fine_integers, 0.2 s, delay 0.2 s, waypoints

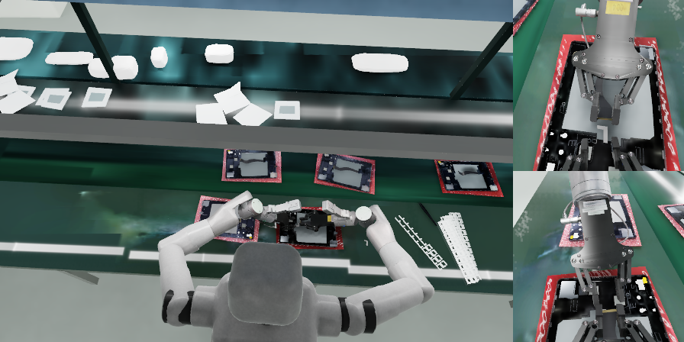R 393 -163 60, 5 90 -43, 100 -6 -1, 17. L 396 -118 38, 9 -71 -70, -99 -13 0, 29. Camera -88 35 1317, 50 1 -87, 5 -100 2
39308,-16298,6009,-15782,-14851,-9903,1693,39556,-11791,3787,18775,-16489,7951,2931

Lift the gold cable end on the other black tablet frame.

39311,-14941,5050,-17409,-16502,-8290,1401,39974,-9263,4147,18677,-16517,7916,3148
